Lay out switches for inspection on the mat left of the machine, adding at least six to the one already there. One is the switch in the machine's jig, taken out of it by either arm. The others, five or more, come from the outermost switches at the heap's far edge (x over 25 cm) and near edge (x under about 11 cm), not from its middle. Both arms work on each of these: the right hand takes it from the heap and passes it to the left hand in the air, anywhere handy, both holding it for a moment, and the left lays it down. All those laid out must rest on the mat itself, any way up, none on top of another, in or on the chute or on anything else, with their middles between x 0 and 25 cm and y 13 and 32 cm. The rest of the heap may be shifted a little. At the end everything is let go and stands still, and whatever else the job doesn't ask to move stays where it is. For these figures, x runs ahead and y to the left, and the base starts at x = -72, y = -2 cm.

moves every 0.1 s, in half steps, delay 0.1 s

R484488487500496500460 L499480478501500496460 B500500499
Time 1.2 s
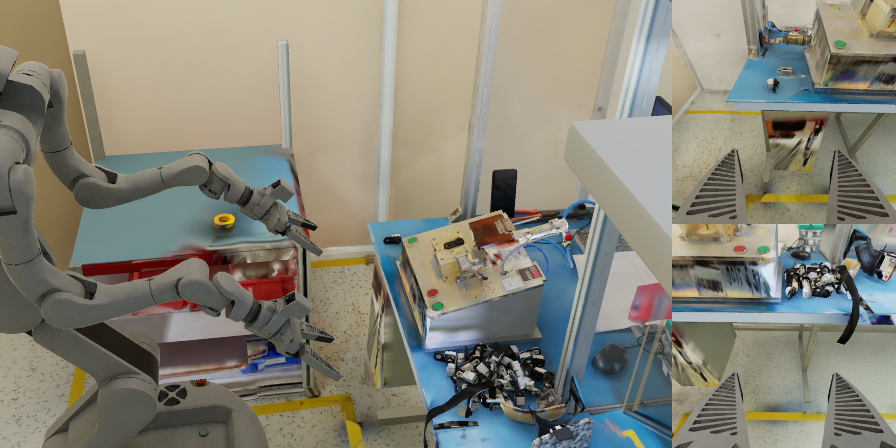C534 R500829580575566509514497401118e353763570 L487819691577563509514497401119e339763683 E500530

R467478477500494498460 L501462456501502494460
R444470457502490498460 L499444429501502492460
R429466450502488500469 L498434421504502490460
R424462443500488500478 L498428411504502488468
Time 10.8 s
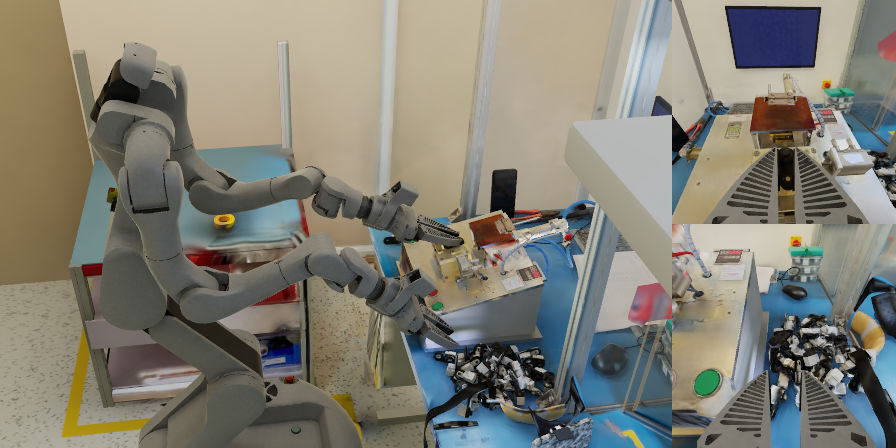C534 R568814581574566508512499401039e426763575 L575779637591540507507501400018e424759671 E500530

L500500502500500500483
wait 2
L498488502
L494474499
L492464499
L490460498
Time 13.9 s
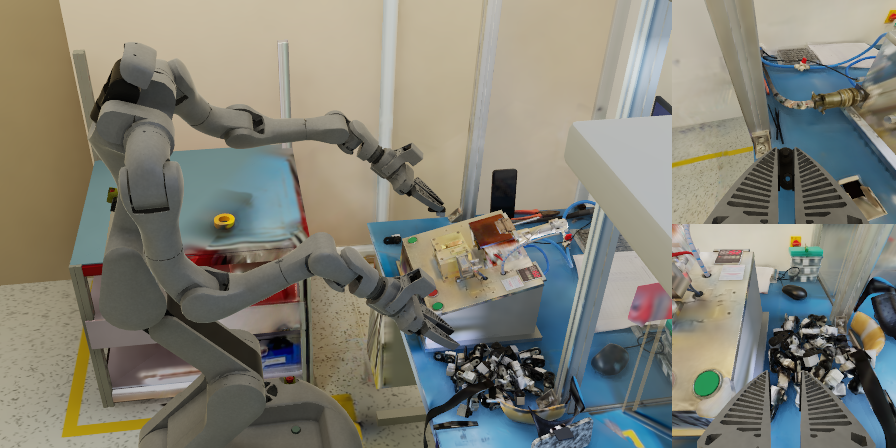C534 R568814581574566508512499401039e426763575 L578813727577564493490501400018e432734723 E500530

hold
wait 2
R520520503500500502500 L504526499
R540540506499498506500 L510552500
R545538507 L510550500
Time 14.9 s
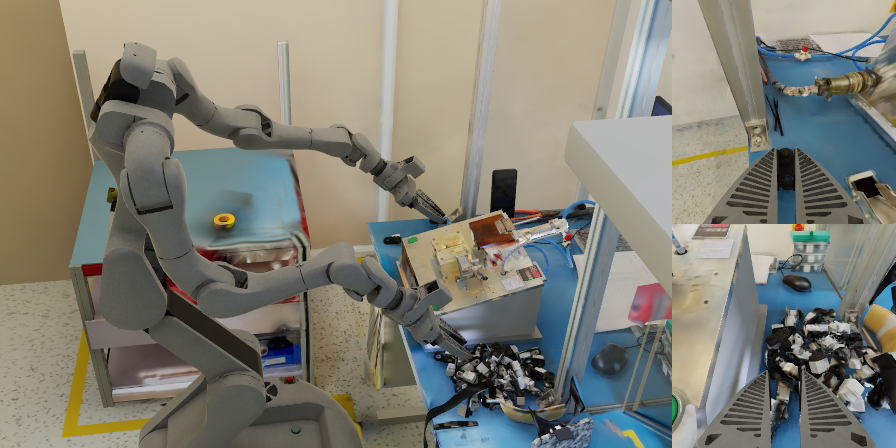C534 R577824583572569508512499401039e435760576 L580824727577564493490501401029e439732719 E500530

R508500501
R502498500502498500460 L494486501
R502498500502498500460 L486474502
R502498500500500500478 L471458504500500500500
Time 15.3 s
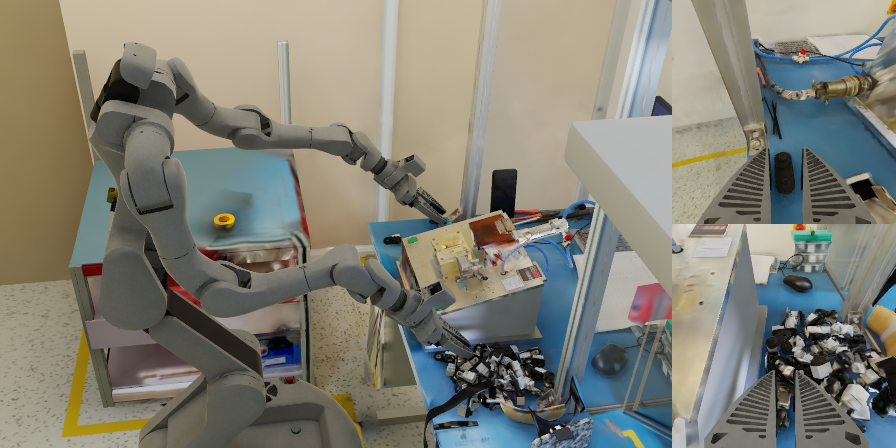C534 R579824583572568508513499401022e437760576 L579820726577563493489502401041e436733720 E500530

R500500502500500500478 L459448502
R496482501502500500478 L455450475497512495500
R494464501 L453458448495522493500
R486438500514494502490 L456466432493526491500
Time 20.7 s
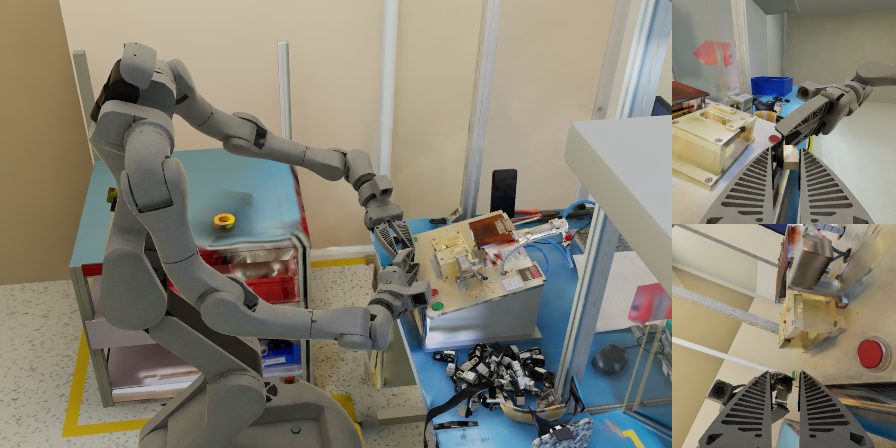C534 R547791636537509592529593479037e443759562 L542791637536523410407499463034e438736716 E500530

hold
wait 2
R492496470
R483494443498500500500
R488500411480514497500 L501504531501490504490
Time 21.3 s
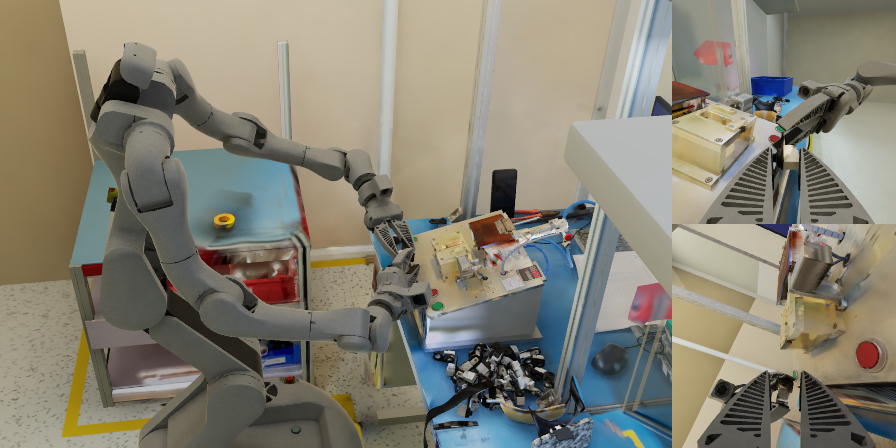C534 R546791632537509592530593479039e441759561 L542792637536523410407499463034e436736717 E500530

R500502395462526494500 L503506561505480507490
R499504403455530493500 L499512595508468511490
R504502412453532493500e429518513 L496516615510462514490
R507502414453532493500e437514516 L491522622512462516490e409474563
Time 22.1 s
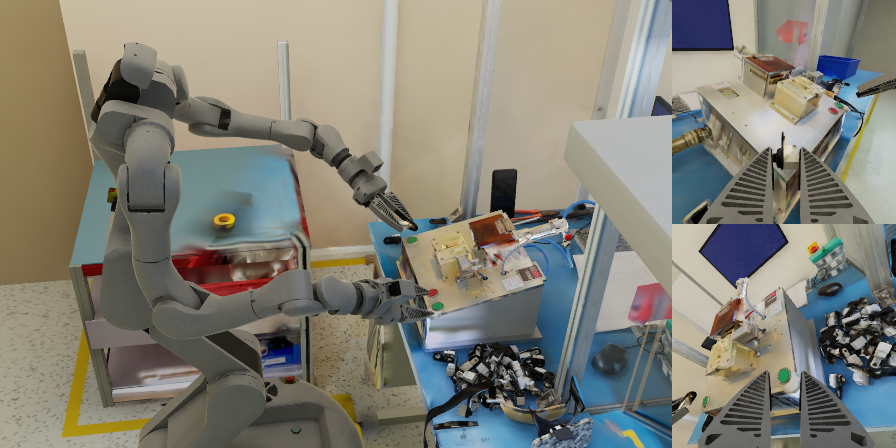C534 R553795590573551546514555417039e419765565 L546794676567541438434495425034e410731735 E500530

R519540444451534490500e429502515 L507546612511460518490
R519566456449536490500 L516554606512460516490
R520580475451536488500 L523556601510458514490
R514584490457532491500 L528560591508460513490
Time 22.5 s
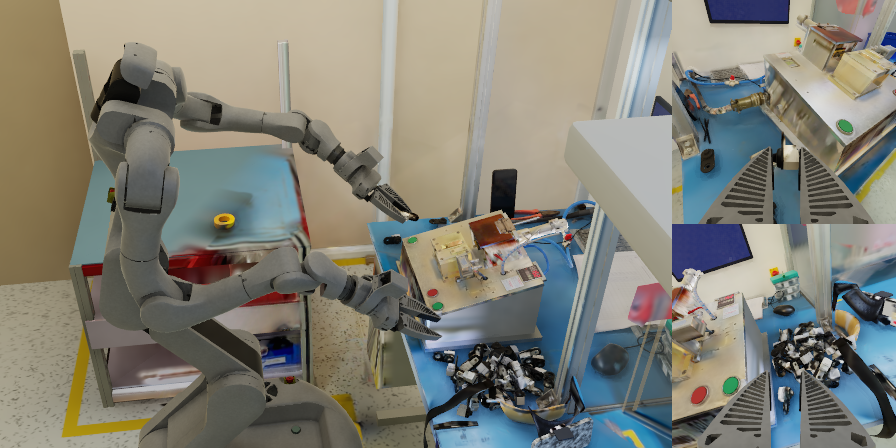C534 R559805579584554505493519402039e407765571 L549804700576554465460497408034e405729736 E500530

R513576494462528494500 L531564586508460515490
R510540500481516495500 L531554574508466511490
R507508505496504497500 L527540557507474509490e533530473
R504496501 L518522529501486504490
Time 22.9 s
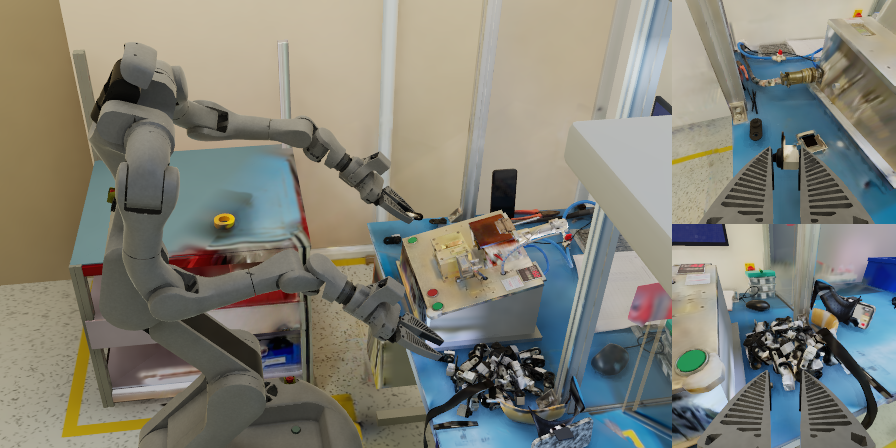C534 R560818577585550481478499402039e406763578 L555817719577564491487502401034e409734732 E500530

R504496503 L510504504
R502498502
L504496501
L504498501
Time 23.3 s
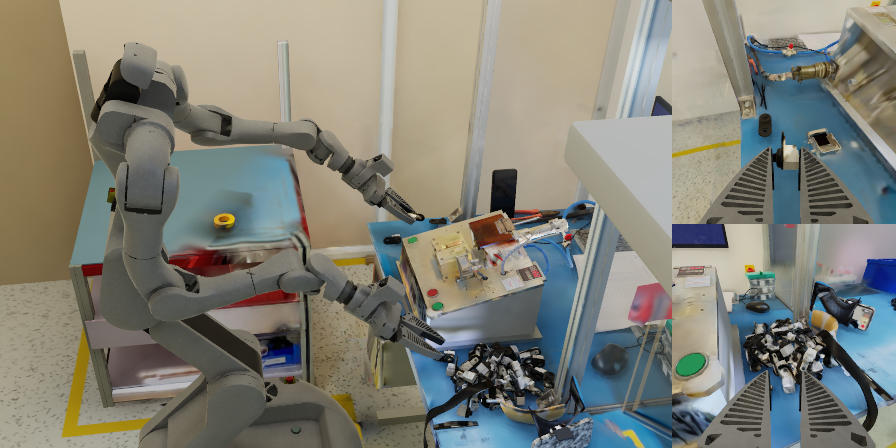C534 R561818577585549481478499402039e406763578 L556818719576564492489501401034e411736731 E500530

L504498501
hold
L502496500
hold
hold
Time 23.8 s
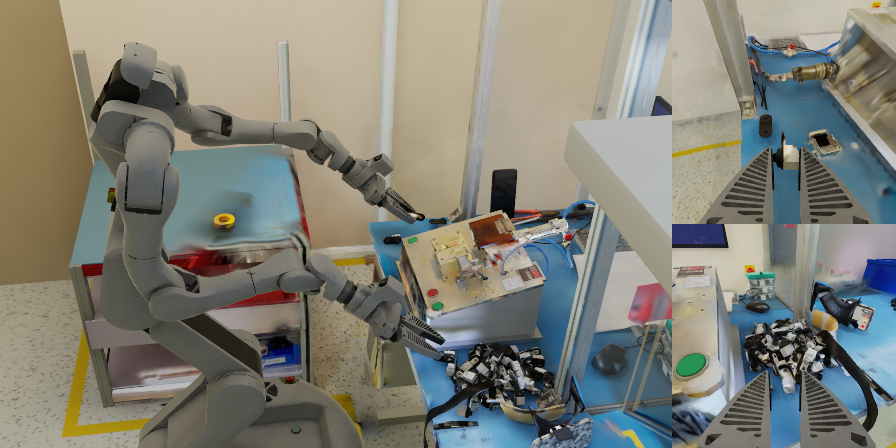C534 R561817577585549480478499402039e406763578 L556818720577564492489501401034e411736730 E500530

hold
R514516498478496484500 L504526501
R527532496456492471500 L510552502
R539536486458494473500 L510552500
R551528482469496479500 L510536500
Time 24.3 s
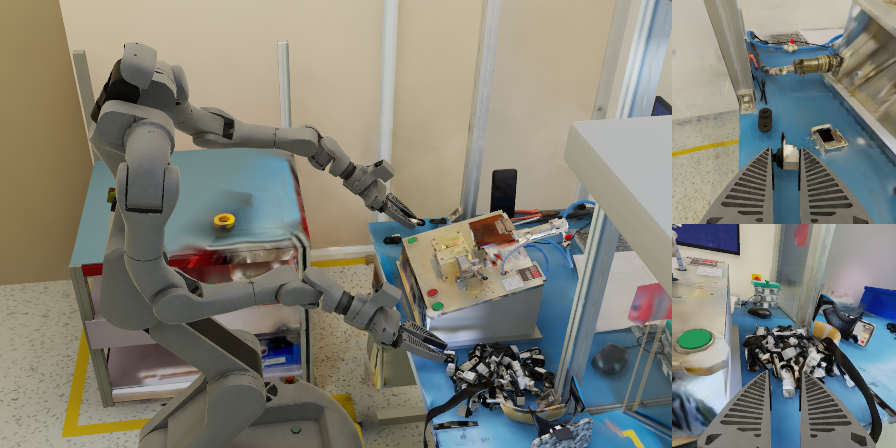C534 R565824576591533475481480404039e409764576 L558825720577564492490501401034e413738729 E500530

R551510486484498487500 L506518501502500500522
R544502489495498493500 L502508500502500500522
R525498494 L502502500500500500520
R511496496 L500504500500500500505
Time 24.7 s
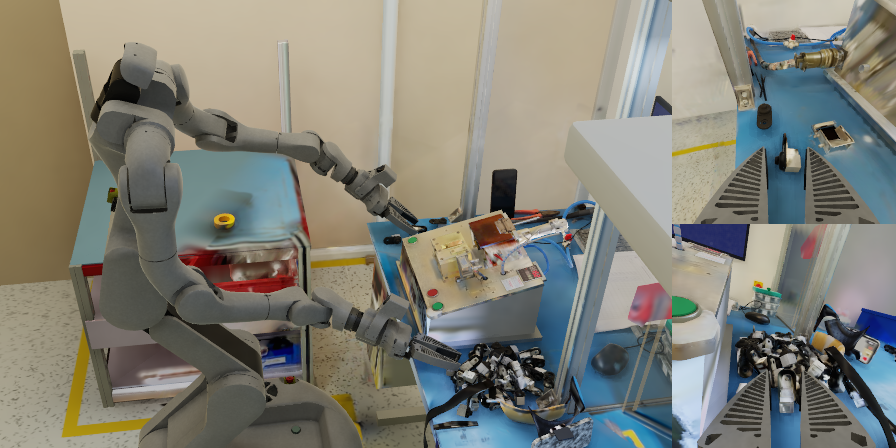C534 R573826574593526474481474405039e417764576 L559827720577564493490501401053e415738728 E500530

R503496496500500500460 L490486498
R503498496500500500460 L480470499
R503498496500500500477 L464452498500502500500
R501500496500500500477 L453442491498504500500
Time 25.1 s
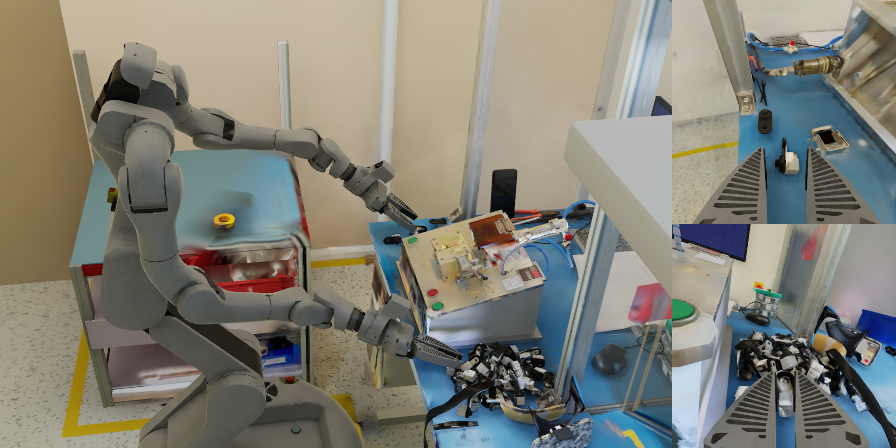C534 R573825574593526474481474405023e418764576 L557822720578563492489501401054e412738729 E500530

R497480495500502500477 L452448458493514493500
R494462497 L455458428490522488500
R483434503508496501490 L459464415486526486500
R474414510514490504490 L463462411486528484500
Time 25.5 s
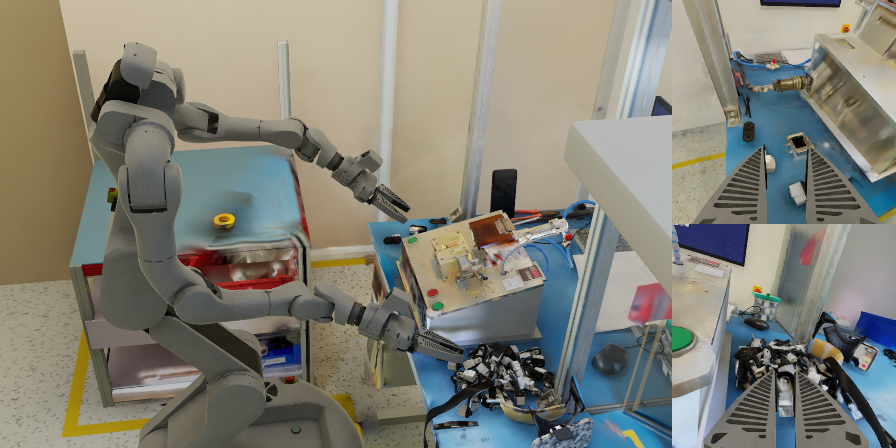C534 R573816575593526475481476405023e414764574 L549809708581555478476496403054e400735733 E500530

R463402529529480511490 L465464412487528482500
R455402543542472515490 L468462410485526481500e469514491
R452406561548468516490 L470464410485526481500e478520486
R450418575548466516490 L472468405485526481500
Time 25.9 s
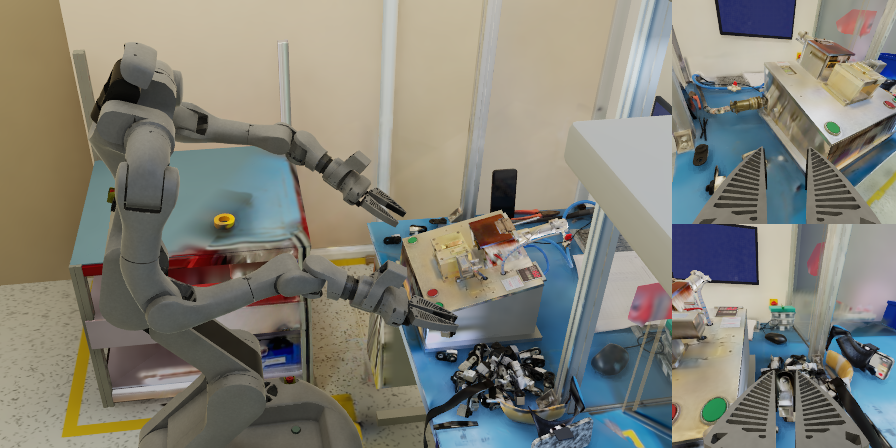C534 R568798582593535496497498400023e405765568 L543801692581542459459491409054e395736733 E500530

R453444596550464516490 L476476405485526481500
R454468610550464516490 L481478404485526481500
R457492619550466516490 L489480405485526479500
R464504624548468514490 L493480404485526479500
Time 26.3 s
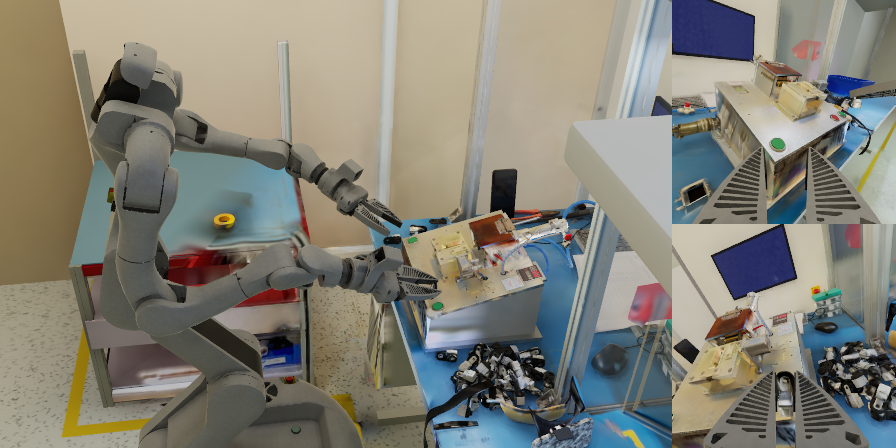C534 R558789603585540534520535408022e405765567 L537796671575526440440488421054e396741729 E500530

R466516624548468516490e525498522 L497482404487526480500
R467516622548468516490e533498521 L499482405487524480500
R471512607541474512490 L502484421488520484500
R478510586533480511490 L504486438490516486500
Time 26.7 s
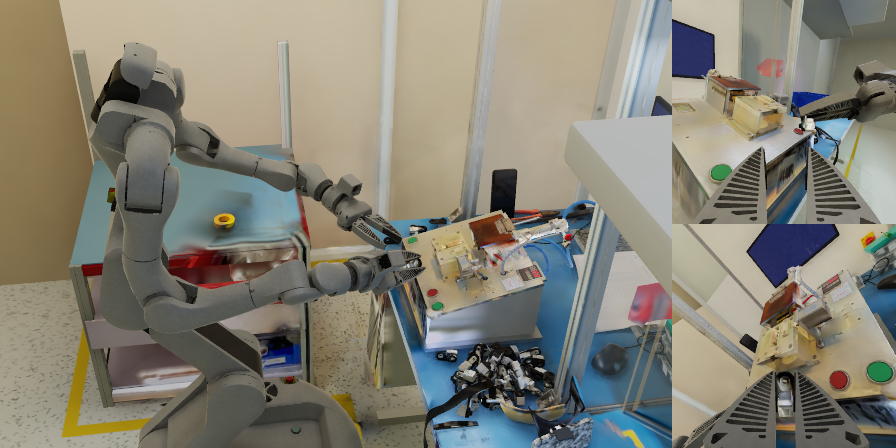C534 R549791631568530567534568435022e411765570 L535793650564509424424490436054e406747721 E500530

R491502547517490505490 L505490468495508493500
R499496518506496501490 L506496489
R501494506
R499496504
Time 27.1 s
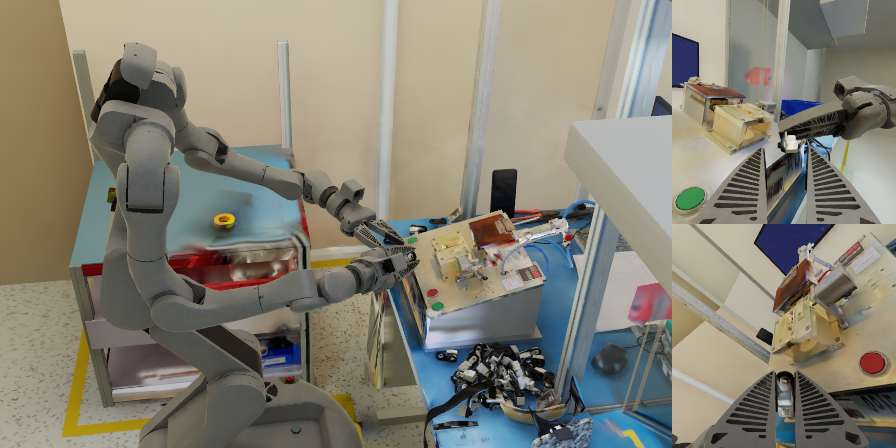C534 R548792637565526572535573441022e413765571 L535792646561505421422492438054e410749718 E500530

R497498504 L498504498
R497498504 L498504498
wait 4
L511504483490504498500
L523506469482510497500
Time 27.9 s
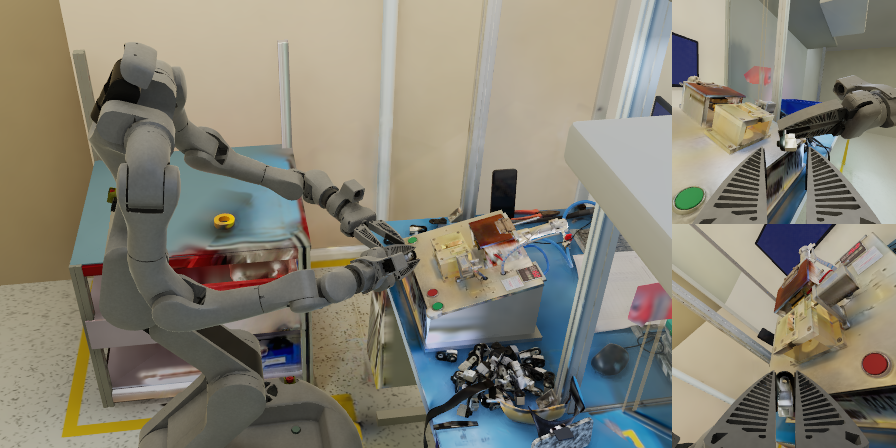C534 R548791637564526572535573442022e413765571 L535794645560504420421490440054e414749716 E500530

L536494463484506498500
L542484464490502496500
L529488470
L524490475
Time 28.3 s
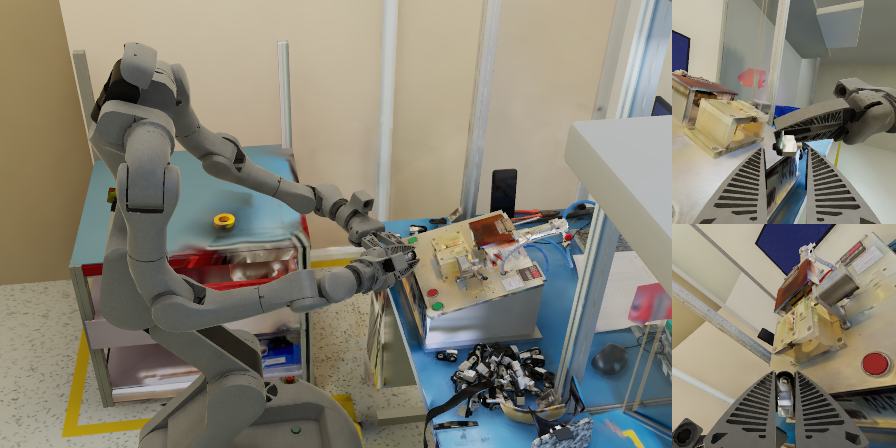C534 R548791637564526572535573442022e413765571 L540794639557498418419486444054e424749709 E500530

L512492486
L505494497
L502498502500500498460
L502498502500500498460
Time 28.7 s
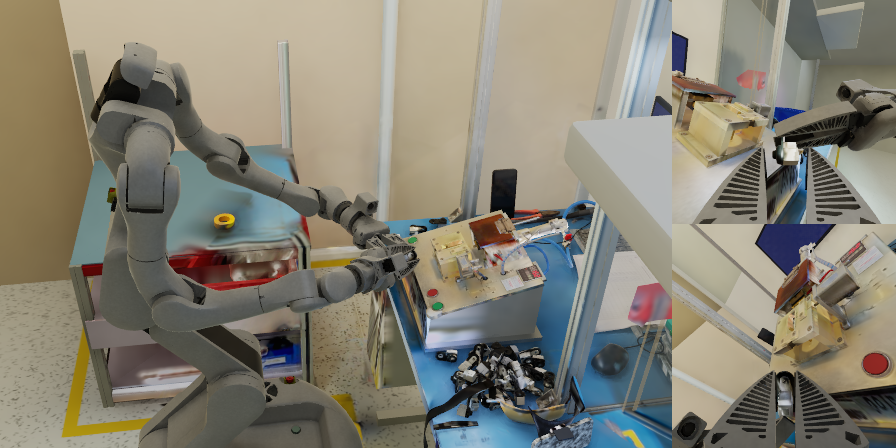C534 R548791637564526572535573442022e413765571 L542793636557497418418486444044e427749707 E500530

L500496500500500500465
L500496500500498500468
L500498502500500500468
L500498502500500500468e504496503
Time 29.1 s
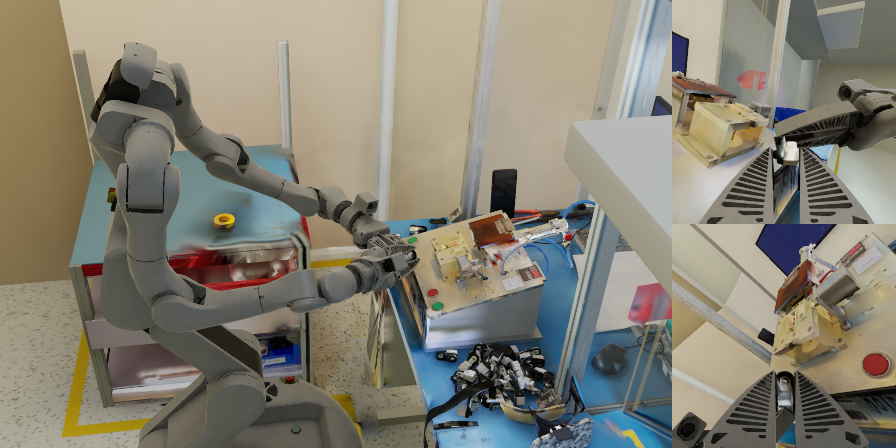C534 R548791637564526572536573442022e413765571 L542793636557497418419486444033e427749708 E500530

hold
hold
hold
hold
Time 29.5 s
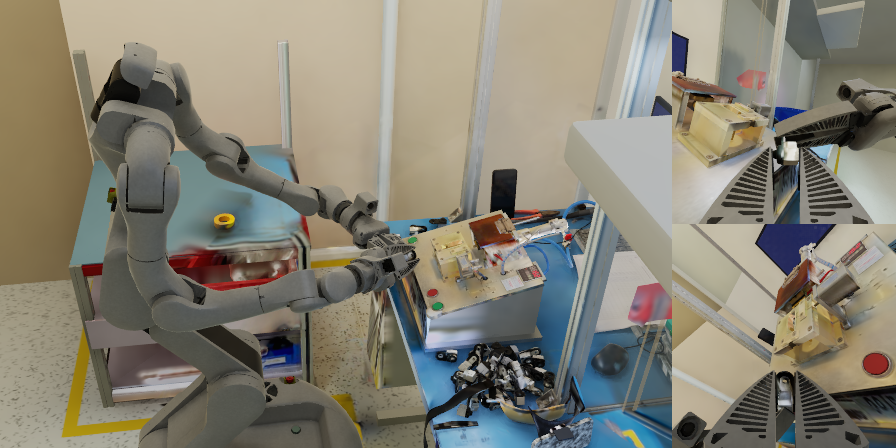C534 R548791637564526572536573442022e413765571 L542793636557497418419486444033e427749708 E500530

hold
R500500500500500500520
R500500500500500500520
R500500500500500500518
L500504500
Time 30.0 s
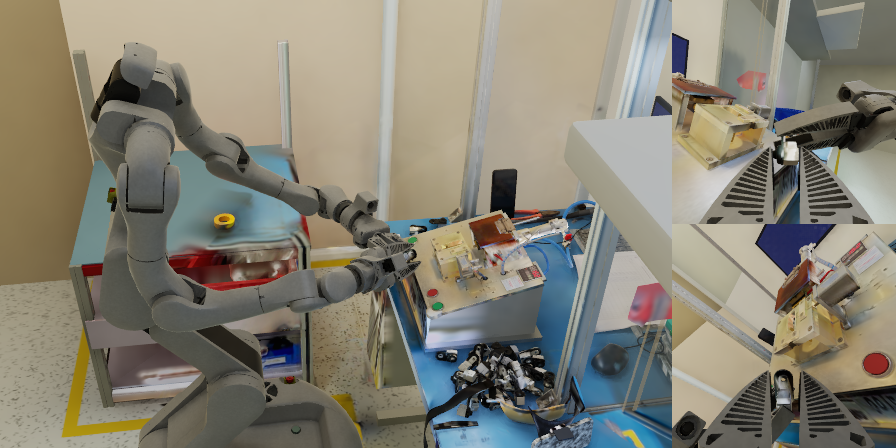C534 R548791637564526572536573442038e413765571 L542793636557497418419486444033e427749708 E500530

hold
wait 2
R485494479
R468486461
R486496425493512507500 L501498533505490507490
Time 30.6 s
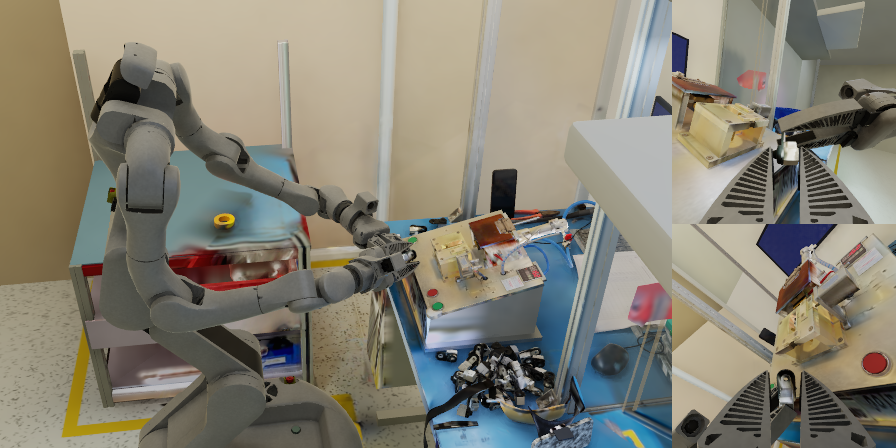C534 R546789634564525572536573442040e412765571 L542793636557497418419486444033e423749711 E500530

R507508404486524514500 L504496563508478515490
R530512399483532520500 L497502599512468526490
R543514404482534522500 L492506616515462533490
R555508407483534520500 L489508620517460535490
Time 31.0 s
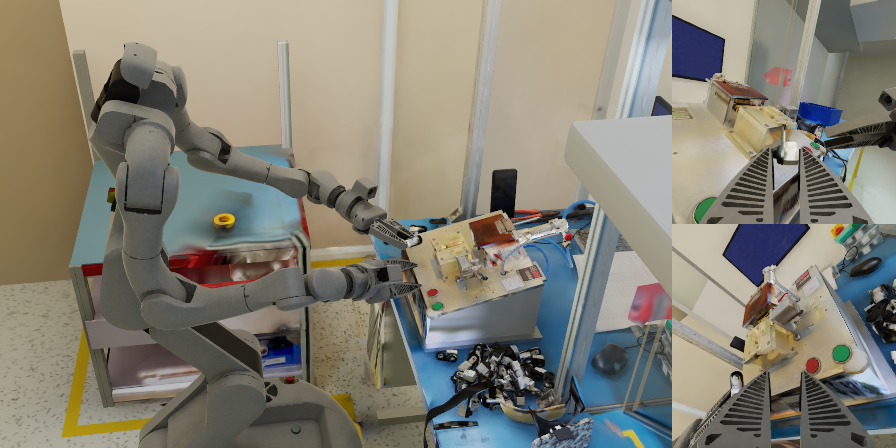C534 R549794615572541556515569429040e412764574 L546790652572509431433481428033e411748719 E500530

R559504408483534518500e561486538 L488514616516460537490
R559504406481534519493e566484529 L503524612518458537490
R559510398481534519493 L517532608518456539490
R558512402481536519495 L537540599516456537490
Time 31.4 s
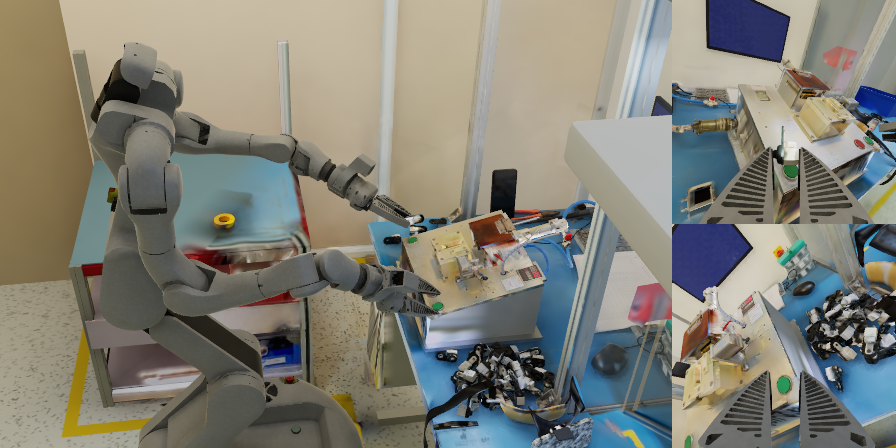C534 R559798594575559530487558420035e423761583 L549792677584536460466478409033e398742728 E500530

R554518401481536519500 L557544590517456535490
R543528404481536519500e559476513 L573548574515456533490
R534540400480538521500e550480506 L583552564515458531490e630528431
R519542420483532518500 L588552558513460530490
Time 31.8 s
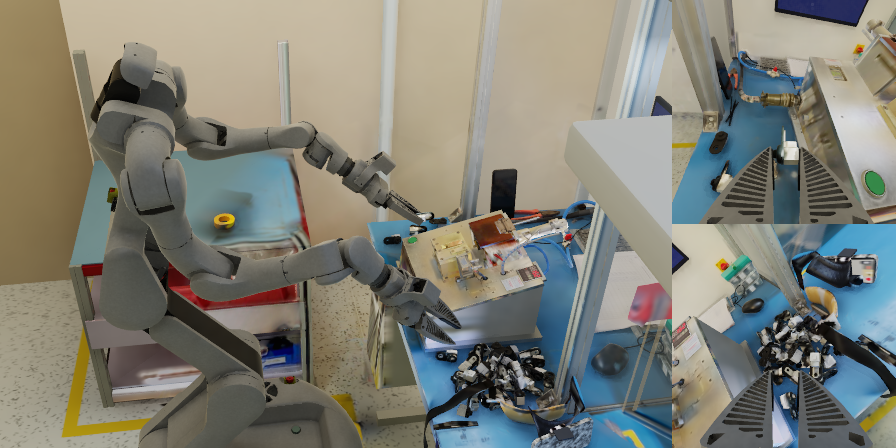C534 R568806571567574498454539420033e436756589 L562807699578563498507488401033e415743721 E500530

R510538439486524512500 L590552557511460530490
R505522470493514505500 L580540547510466524490
R504504488498506502500 L568528533509472520490
R503498494 L542508517505484509490
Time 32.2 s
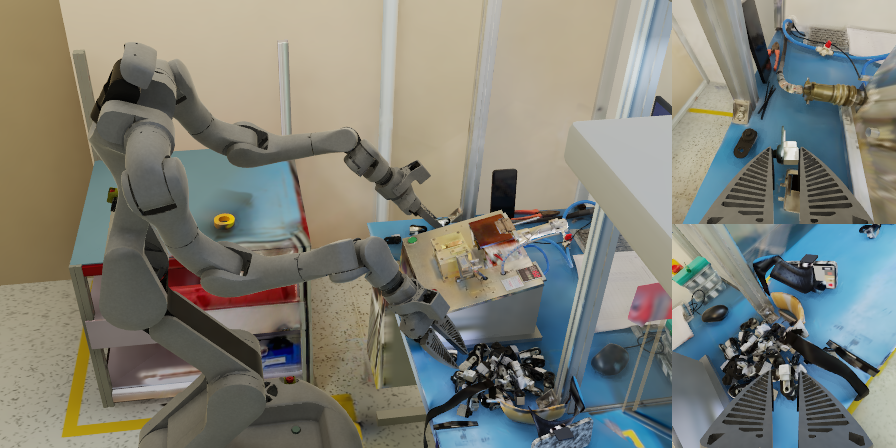C534 R569812564562577487444532423033e440754589 L576819711561576522533500406033e439740708 E500530

R503498494 L520490499
R501500494 L504494501
R501498492
R501498494
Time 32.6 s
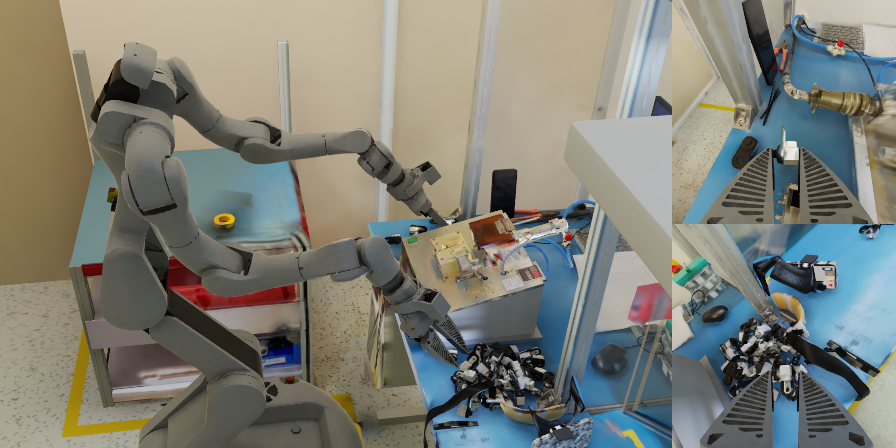C534 R569811563562577487444532423033e440754590 L579818710560576523535501406033e446736705 E500530

R501500496
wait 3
R508518503475502492500 L506526503
R517536511448506484500 L510552504
R519558509454506487500 L510550502
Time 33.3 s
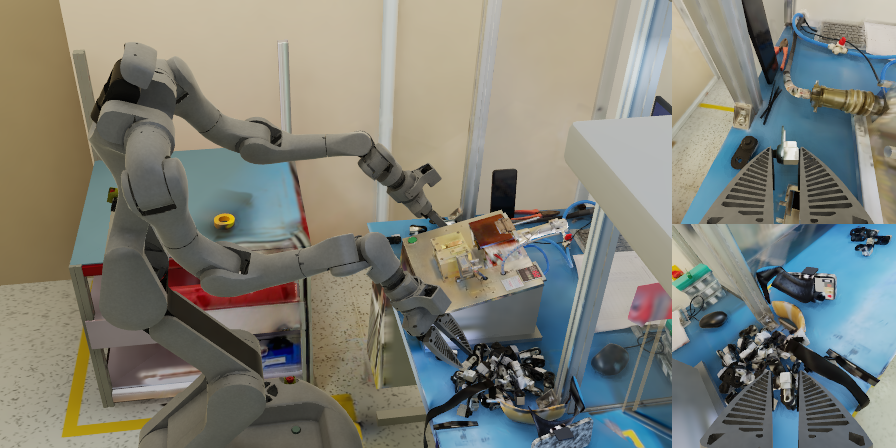C534 R572812563565572475444524421033e438755590 L580821711560576524535501406033e447736704 E500530

R524562492467506491500 L510536502
R526544486483502495500 L508516499500500500522
R528526490 L504504499500500500522
R517508493 L504498499500500500520
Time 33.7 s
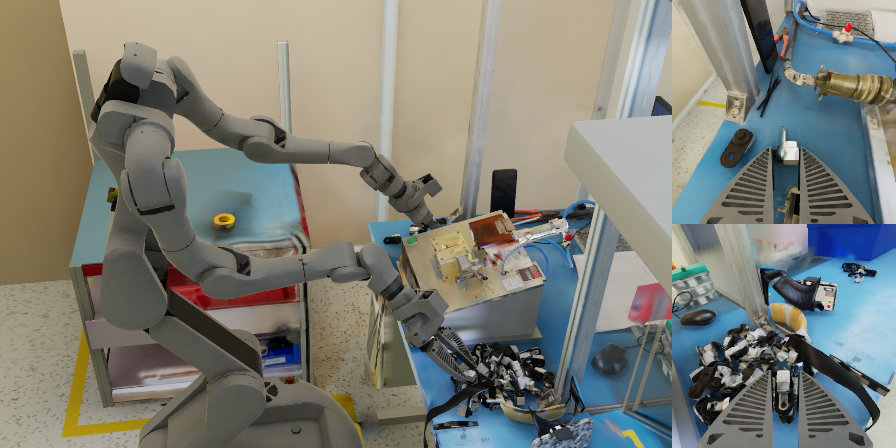C534 R577823562568562460442510419033e435756589 L581828711560576524536501407049e450734703 E500530

R507500495 L502500498500500500505
R502498498500500500466 L495478495
R502498500500500500466 L485460494
R502500500500500500483 L466440485492502497500
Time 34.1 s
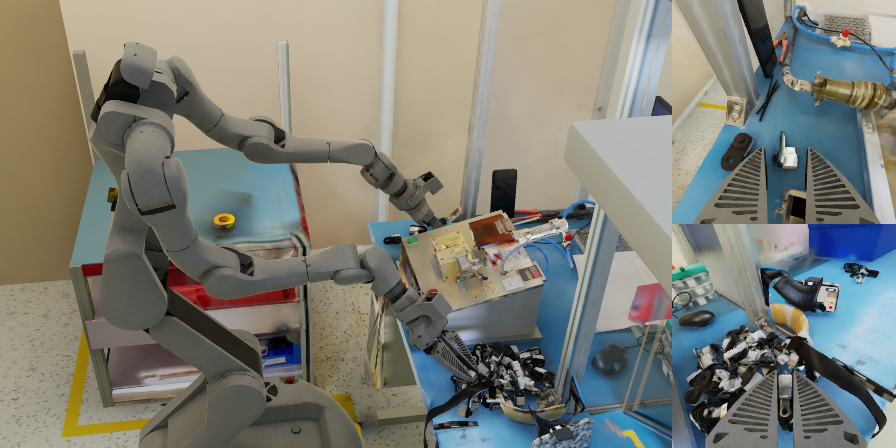C534 R578823561568562460442511419017e436756589 L581824711561576524536501407052e448735703 E500530

R500502500500500500483 L451428474486502496500
R496482499500500500483 L437436460471504489500
R494466499 L430450443454506481500
R486444512506494499490 L424462442450506480500
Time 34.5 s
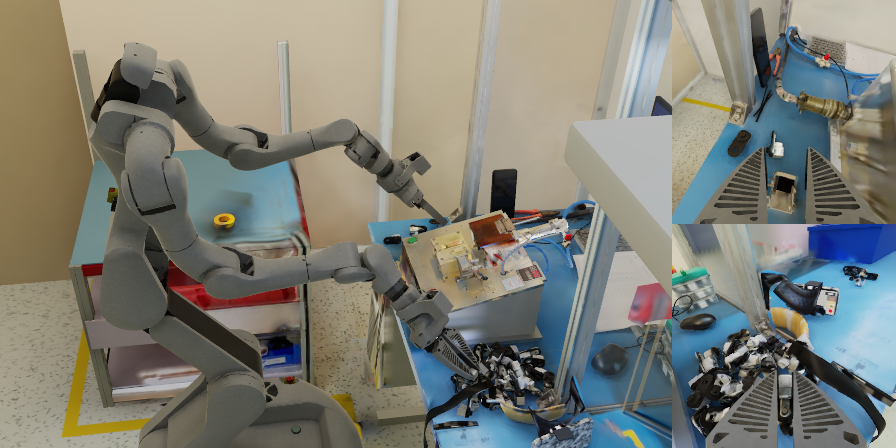C534 R578820561568561459442511419017e436756589 L573808704567573511534482408052e434745707 E500530

R478428525512488498490 L422468439448506480500
R470426552527476496490 L427466436448506480494
R464430577541466494490 L427468436448506480494
R461440591546460491490 L434472429447506478500
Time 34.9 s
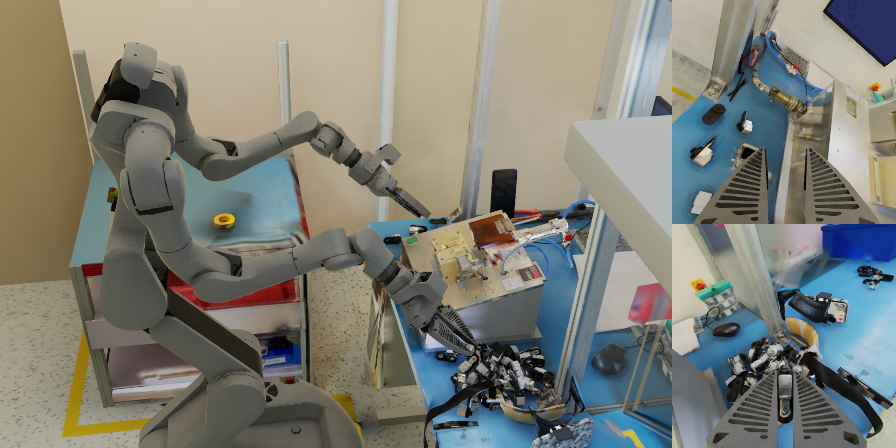C534 R575805568574563477453524415017e431758588 L560797693578560483525445420048e411754709 E500530

R461450597544460491490 L438478430447506478500
R458466601544460491490 L443488426447504480500
R457474607544460491490 L449492423447504480500
R455488606544460491490e474522433 L454502418445504479500
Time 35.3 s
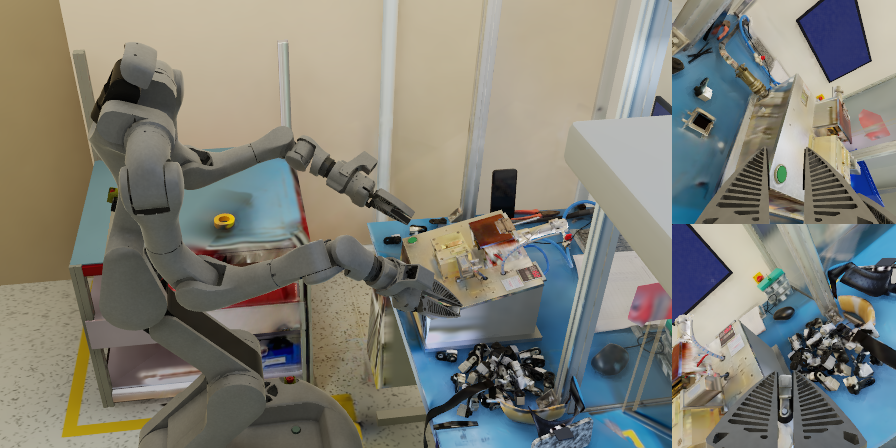C534 R568794589580557519480555419017e426761582 L548791679585535461509416446046e394759705 E500530

R454496610544460491490e474522421 L460506417445504479500
R455512596542462492490 L465516412447504480500
R456510602544462493490 L469520412447502480500
R455506606544462493490 L471522413447502480500
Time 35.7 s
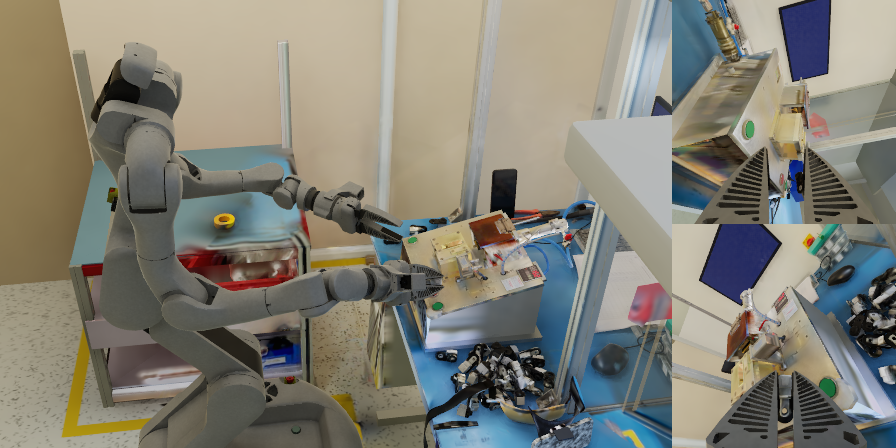C534 R560791612572538558507579440017e423764570 L541790661587502450492402483046e390761698 E500530

R455504606544462493490 L475520413447502480500
R467504584537468494490 L481514426454502483500
R478504565529474494490 L488510437462502484500
R493502533515488496490 L499504467479500491500
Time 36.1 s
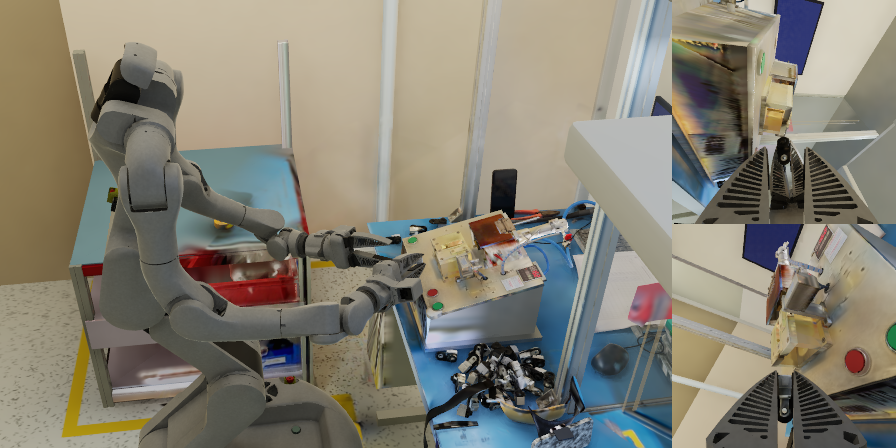C534 R551790634555513582523593470017e426764563 L534794644583472453478404518046e400763692 E500530

R503502507 L509500493
L506496503
hold
hold
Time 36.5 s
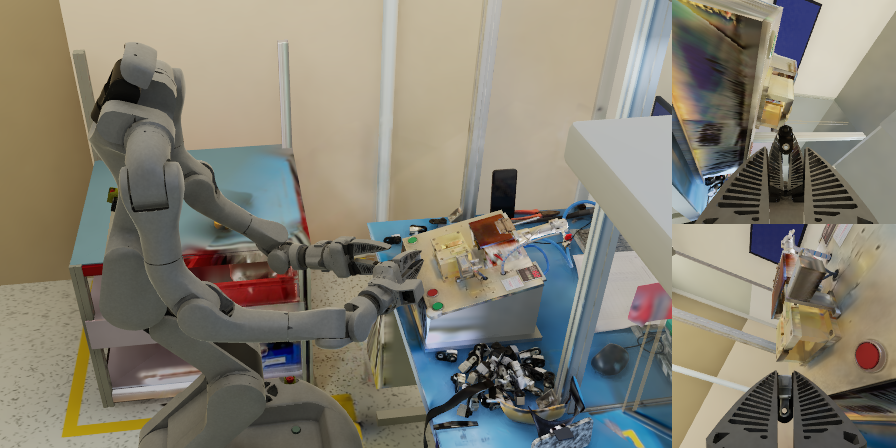C534 R551790636553509584525593474017e429763562 L534794641583467454476406524046e407763690 E500530

L517492493
L535486481498500502500
L542480476
L542478478496498501500
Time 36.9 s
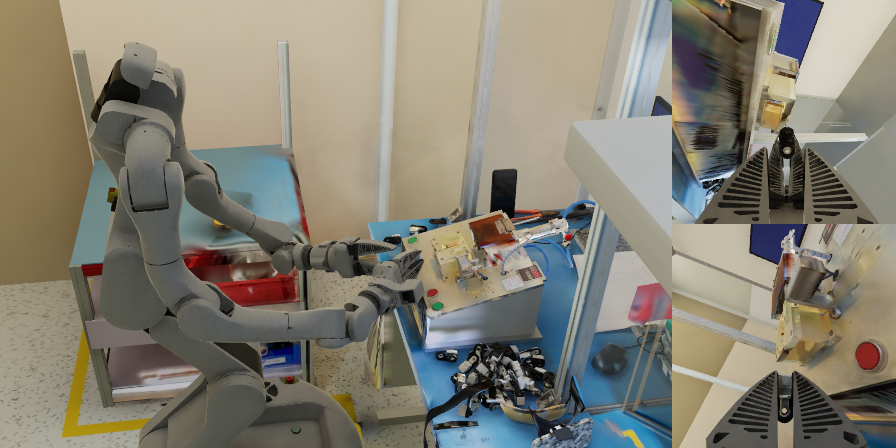C534 R551790636553509584525593474017e429763562 L538793639583468454476406524046e410762689 E500530

L535482483
L528486488
L517492497
L508496501
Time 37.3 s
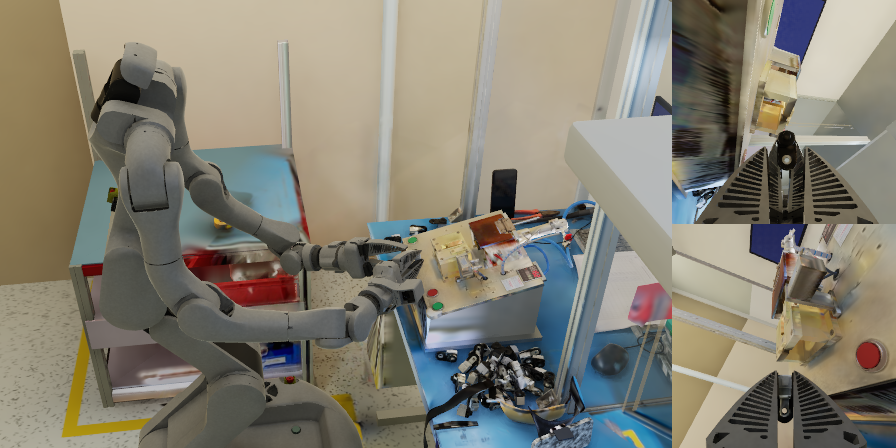C534 R550790636553509584525593474017e429763562 L544790635583467455477406525046e413762687 E500530

L504500503500500500460
L502500502500500500460
L502500502500500500474
L500500502500500500477
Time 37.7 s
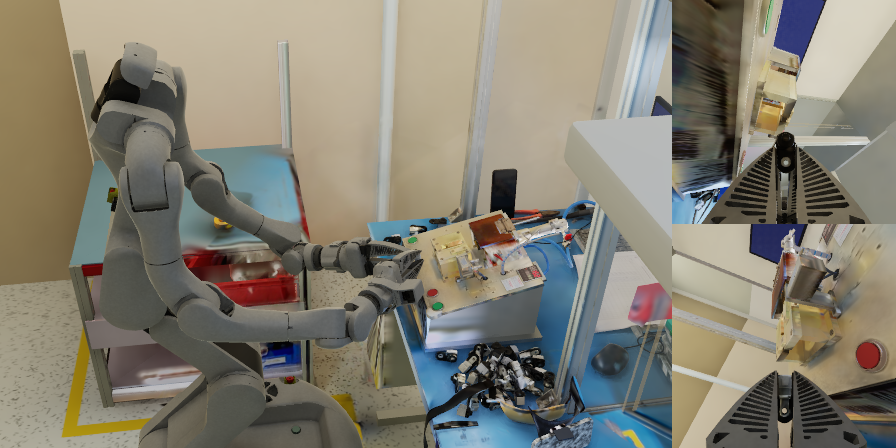C534 R551790636553509584525593474017e429763562 L545790635583467455477406525024e414762687 E500530

L500500502500500500477
L500500502500500500477
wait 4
R500500498500500500520
R500500498500500500520
R500500500500500500517
hold
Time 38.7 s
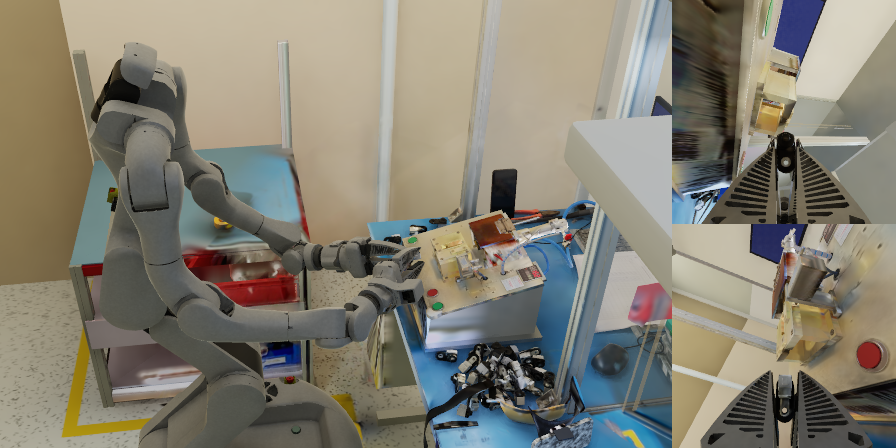C534 R550790636553509584525593474032e429763562 L545790636583467455477406525024e414762687 E500530

hold
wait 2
R486498475
R473496451
R477500415484508498500 L495504530518502503490
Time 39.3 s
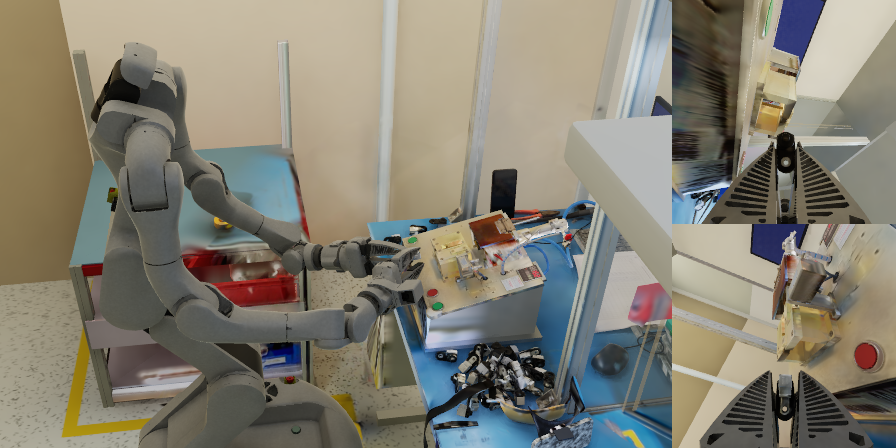C534 R549790633553509584526593474033e428763560 L545790636583467455477406525024e413762688 E500530

R488504393467516493500 L493508560536502506490
R500506385457522489500 L484508591549502508490
R506510386451526488500 L478512602557504509490
R512516384447528490500 L475510607562506508490
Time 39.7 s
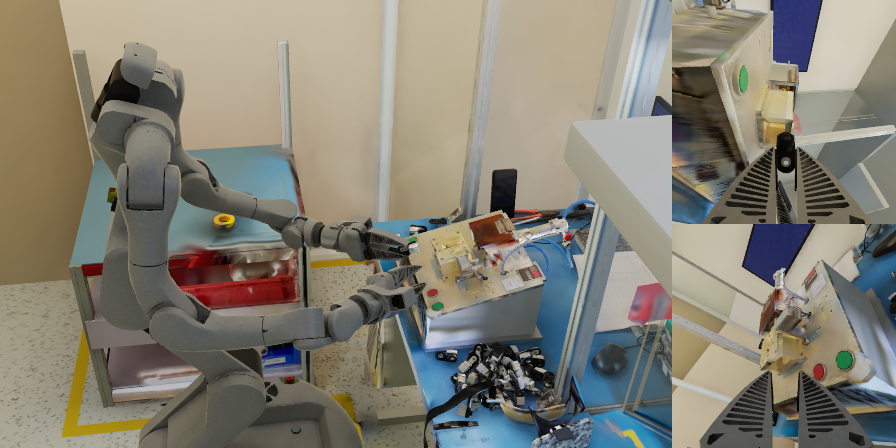C534 R550791608566527570525579445033e416765554 L544791651584488447482402494024e401761697 E500530

R516514383447530488500 L477512606563506510490
R515526391450530486535 L478514604563506510490
R514538397449528488535 L478516604563506510490
R511560415449528488520 L482522604563506510490
